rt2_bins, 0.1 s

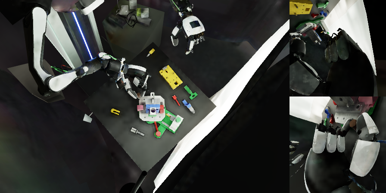R 430 -52 58, 59 -43 -68, -49 -86 11, 14, tips 37 93 67, 39 52 73, 22 74 5, 36 74 -9, 47 74 -25. L 423 242 146, 11 -88 -46, 98 1 22, 54, tips 43 -113 77, 42 -32 80, 28 -73 16, 41 -70 3, 56 -67 -11. Camera 691 -271 1244, -19 19 -96, 70 71 0

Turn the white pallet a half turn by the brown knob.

0 130 122 128 132 126 128 255 128 128 128 128 128 128 128 128 128 128 128 128 128 128 128 128 128 128 128 128 128 94 128 128 128 128 128 128 128 128 128 128 128 128 128 128 128
